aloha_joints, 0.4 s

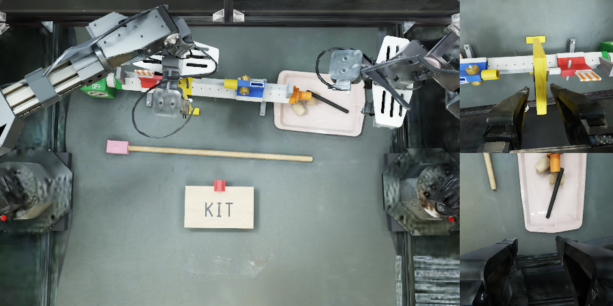R joints -45 -19 23 4 82 -35, 176 -266 213, -1 8 -100, 99 -16 -2, 39. L joints 33 18 -12 0 83 126, 245 91 166, 0 0 -100, 8 100 0, 31. Camera -1 4 897, 10 -1 -99, 0 -100 1
[0.569, 0.319, -0.201, 0.003, 1.453, 2.203, 0.53, -0.792, -0.331, 0.402, 0.072, 1.428, -0.611, 0.66]

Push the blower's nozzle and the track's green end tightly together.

[0.570, 0.311, -0.239, 0.003, 1.498, 2.203, 0.58, -0.792, -0.331, 0.402, 0.072, 1.428, -0.611, 0.67]
